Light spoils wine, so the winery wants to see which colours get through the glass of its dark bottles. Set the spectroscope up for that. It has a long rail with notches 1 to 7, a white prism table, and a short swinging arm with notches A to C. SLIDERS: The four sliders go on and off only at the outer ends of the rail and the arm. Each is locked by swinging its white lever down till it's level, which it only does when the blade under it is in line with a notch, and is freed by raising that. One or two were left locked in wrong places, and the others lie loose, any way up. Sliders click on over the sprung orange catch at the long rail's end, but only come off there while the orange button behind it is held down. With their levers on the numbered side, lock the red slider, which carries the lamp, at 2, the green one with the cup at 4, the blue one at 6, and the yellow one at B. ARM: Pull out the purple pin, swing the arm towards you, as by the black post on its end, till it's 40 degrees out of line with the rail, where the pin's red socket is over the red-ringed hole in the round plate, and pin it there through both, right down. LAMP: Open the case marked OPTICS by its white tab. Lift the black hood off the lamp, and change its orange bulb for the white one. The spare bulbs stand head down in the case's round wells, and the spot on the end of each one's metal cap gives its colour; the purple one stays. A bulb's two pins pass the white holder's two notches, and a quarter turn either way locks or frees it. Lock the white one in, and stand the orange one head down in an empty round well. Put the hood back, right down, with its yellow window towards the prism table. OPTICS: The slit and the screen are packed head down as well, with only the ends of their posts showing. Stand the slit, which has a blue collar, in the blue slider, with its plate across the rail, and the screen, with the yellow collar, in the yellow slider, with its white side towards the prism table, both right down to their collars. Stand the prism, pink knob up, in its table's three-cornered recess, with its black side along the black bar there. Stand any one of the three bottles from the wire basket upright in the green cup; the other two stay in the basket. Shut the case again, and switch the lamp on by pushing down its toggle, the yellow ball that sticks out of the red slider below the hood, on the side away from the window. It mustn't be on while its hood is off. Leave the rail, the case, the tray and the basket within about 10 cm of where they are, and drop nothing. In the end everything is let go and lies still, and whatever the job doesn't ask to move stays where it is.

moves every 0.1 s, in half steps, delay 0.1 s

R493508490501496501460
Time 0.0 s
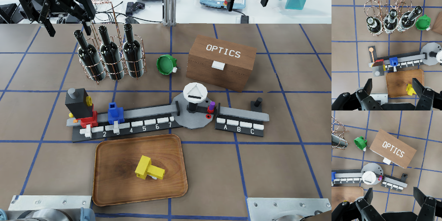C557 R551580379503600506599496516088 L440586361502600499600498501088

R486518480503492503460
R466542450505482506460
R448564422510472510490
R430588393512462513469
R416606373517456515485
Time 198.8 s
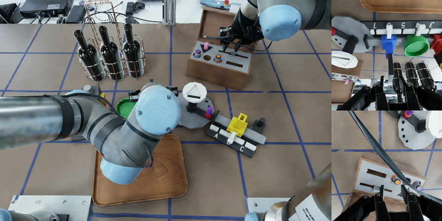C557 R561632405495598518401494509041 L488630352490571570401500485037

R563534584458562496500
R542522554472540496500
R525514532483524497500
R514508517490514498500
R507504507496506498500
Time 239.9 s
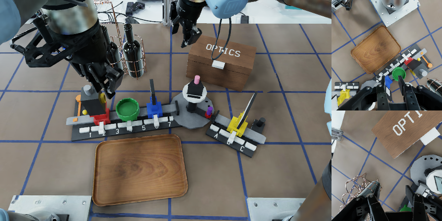C557 R504618400475596515542525413060 L463596324501600500415500552033

R303492559447562581500
R314492557450558578500
R350492548460548563500
R383492539469536549500
R424492525481524532500
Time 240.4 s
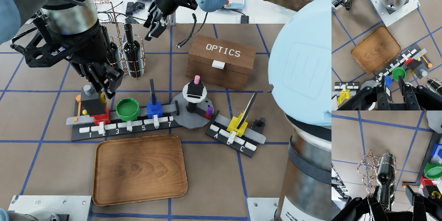C557 R477617408443582505506510401060 L463596324501600500415500552033

R453494514488514519500
R474496508494508511500
R484496504497504506500
R491496503
R494496503
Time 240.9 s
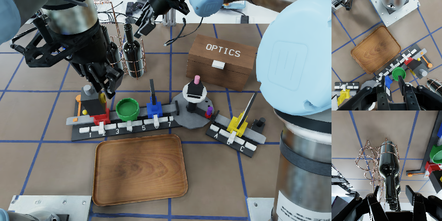C557 R472617410437577505499505400060 L463596324501600500415500552033

R496496501
hold
hold
hold
hold
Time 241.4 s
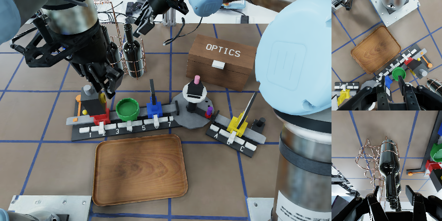C557 R471616410436577505499505400060 L463596324501600500415500552033

hold
R496514501501498507500
R487526504502498514500
R472544505502498517500
R459560506502500517500
R457556504501500513500
R459550503500500508500
R470536501
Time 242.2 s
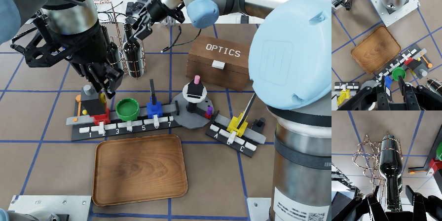C557 R466623411430572505499507400060 L463596324501600500415500552033

R483524500
R490514498499500501460
R496506498500500500460
R499504499500500500460
hold
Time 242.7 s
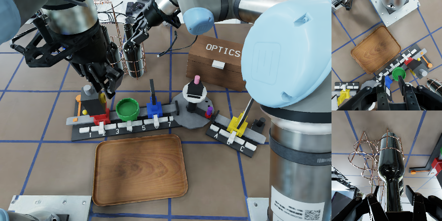C557 R464625411430571505499507400050 L463596324501600500415500552033

R500502500500500500460
R500502500500500500467
R501502499500500500470
R501502499500500500470
R501492499500500500470 L486500500
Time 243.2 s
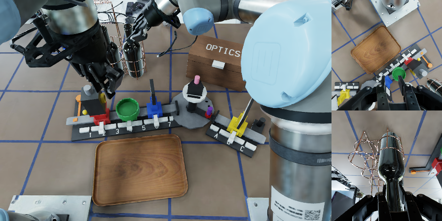C557 R464625411429571505499507400030 L463596324501600500415500552033

R503482497 L473500501
R506460497 L432500501
R507438496 L395500500
R507406496 L366500500
R509380495 L347500498
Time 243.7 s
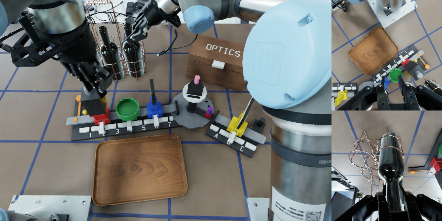C557 R464622410430571505499506400030 L455596324501600500414500552033

R507354496 L366500498
R507334496 L387500497
R506328497 L425502496
R504328499 L456502497
R502358487 L476502498
